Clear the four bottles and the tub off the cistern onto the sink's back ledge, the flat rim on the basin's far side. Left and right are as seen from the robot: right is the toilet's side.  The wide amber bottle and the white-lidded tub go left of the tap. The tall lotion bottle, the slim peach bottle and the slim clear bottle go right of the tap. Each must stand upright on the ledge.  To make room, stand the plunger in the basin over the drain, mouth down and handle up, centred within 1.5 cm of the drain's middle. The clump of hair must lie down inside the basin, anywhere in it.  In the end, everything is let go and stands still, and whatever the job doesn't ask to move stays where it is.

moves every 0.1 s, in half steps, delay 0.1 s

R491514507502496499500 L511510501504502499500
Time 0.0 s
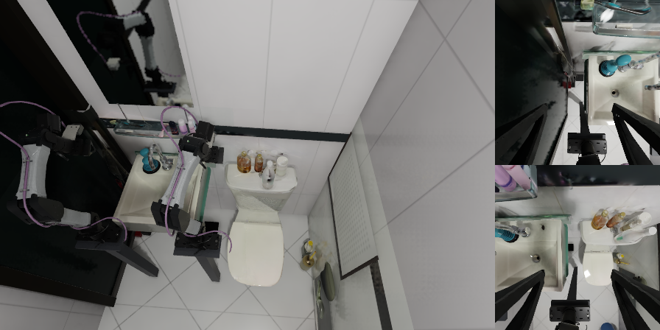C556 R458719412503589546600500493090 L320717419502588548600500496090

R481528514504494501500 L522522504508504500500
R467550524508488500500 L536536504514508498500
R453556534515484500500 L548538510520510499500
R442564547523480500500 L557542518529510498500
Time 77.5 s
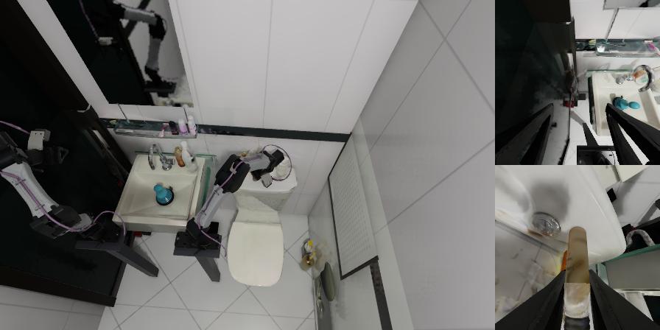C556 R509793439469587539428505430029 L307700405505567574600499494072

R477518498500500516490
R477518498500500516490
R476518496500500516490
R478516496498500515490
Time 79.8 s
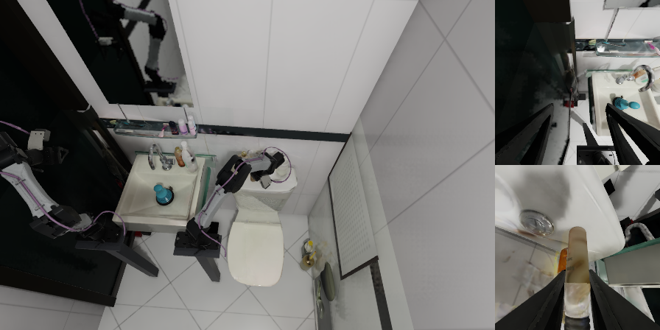C556 R507795439463583541427501431029 L307700405505567574600499494072

R502502499499498498529
R502500499499500498525
R514484513509500493500
R520474519512500490500
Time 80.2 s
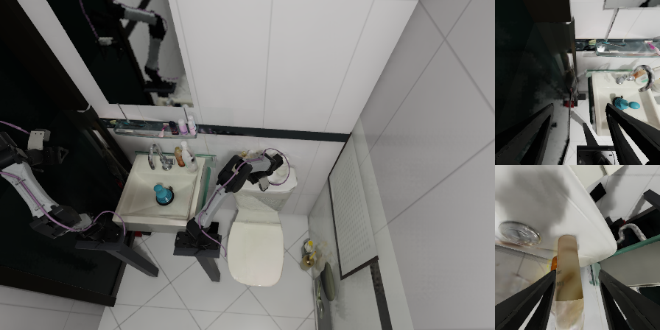C556 R504798437459585534428493431057 L307700405505567574600499494072

R520474519512500490500
R523466514512500490500
R525458510512500492500
R529442500511500493500
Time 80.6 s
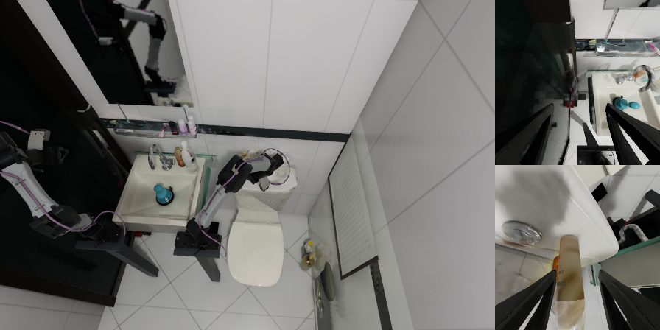C556 R505798437460585535428495431057 L307700405505567574600499494072

R532428495511500493500
R539410485509500493500
R542400478509498495500
R536404473505496495500
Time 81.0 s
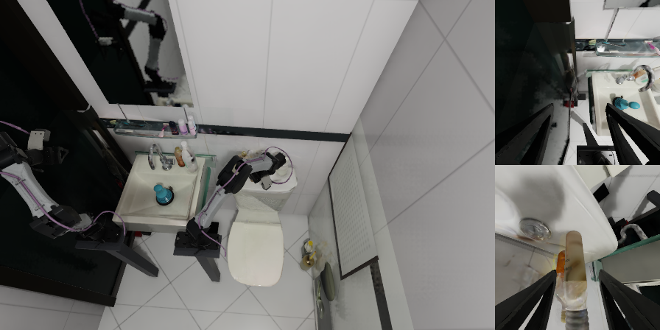C556 R509792436462585537427497432057 L307700405505567574600499494072

R527412470501492496500
R512430470496486493500
R507442471493482489500
R501456473488478487500
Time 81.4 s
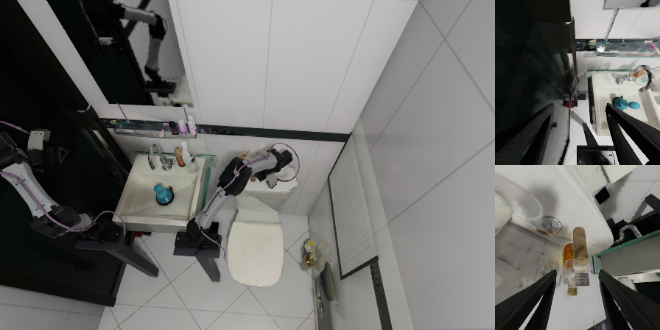C556 R514783433463586536429499430057 L307700405505567574600499494072

R501462473487474483500
R499466475485470477500
R493476475482464474500
R491476475479460470500
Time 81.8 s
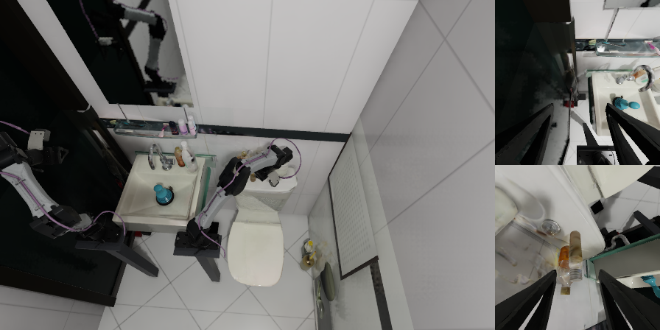C556 R515780429466590526436499423057 L307700405505567574600499494072

R494470479482458465500
R500466477483456459500
R502464477484454457500
R501468473486454456500
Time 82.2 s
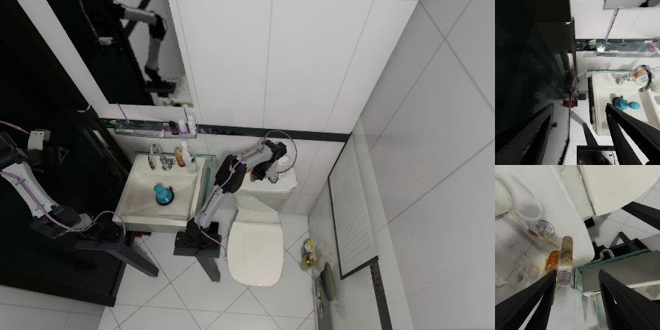C556 R512779427475596511453498412057 L307700405505567574600499494072

R504476476488454456500
R509480479489454453500
R512480484493454452500
R514478492496452449500
